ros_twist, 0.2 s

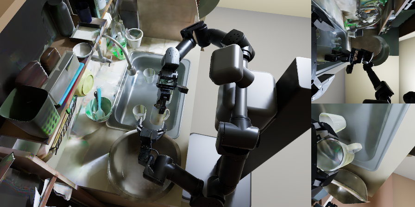R 347 -13 205, 10 62 -78, -32 76 56, 81. L 355 107 328, 0 -100 0, -100 0 -1, 107. Camera 237 624 1336, 11 -51 -85, -98 -21 0

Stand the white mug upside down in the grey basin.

right_twist: {linear: {x: 0.006, y: 0.049, z: 0.087}, angular: {x: 0.64, y: -0.17, z: 0.17}}
right_gripper: {position: 0.063}
left_twist: {linear: {x: 0.000, y: 0.000, z: 0.000}, angular: {x: 0.00, y: 0.00, z: 0.00}}
left_gripper: {position: 0.107}
